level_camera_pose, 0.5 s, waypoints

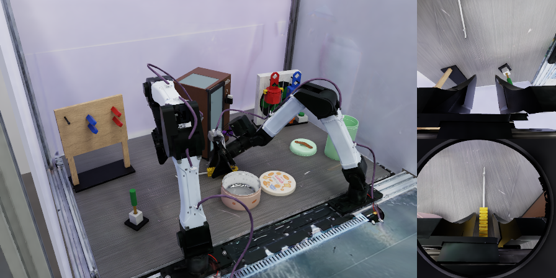R 18 833 1129, -85 47 -23, -26 0 97, 46. L -150 681 1006, 17 98 5, 26 1 -96, 44. Camera 853, 0 52 85, 100 0 0
R504708532415547477474500597046 L462670501517598505526501404044

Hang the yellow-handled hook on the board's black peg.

R511696539415551489488501599048 L462670501516599505526501404045
